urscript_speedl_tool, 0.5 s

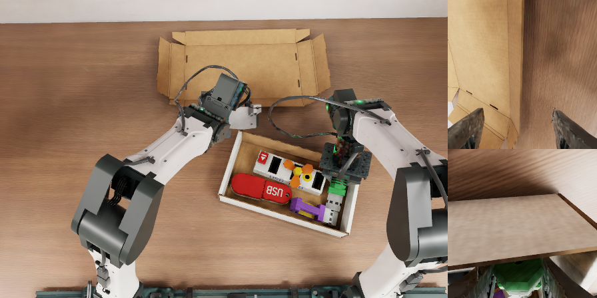R 266 846 241, 11 97 -22, 93 -17 -32, 36. L -29 815 409, -1 82 56, 1 57 -83, 60. Camera 886, -1 94 35, 100 1 0

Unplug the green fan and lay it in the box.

speedl(in_tool([0.001, -0.001, 0.001, 0.00, 0.00, 0.00]), a=5) # right
rq_move(186) # right
speedl(in_tool([0.000, 0.000, 0.000, 0.00, 0.00, 0.00]), a=5) # left
rq_move(92) # left
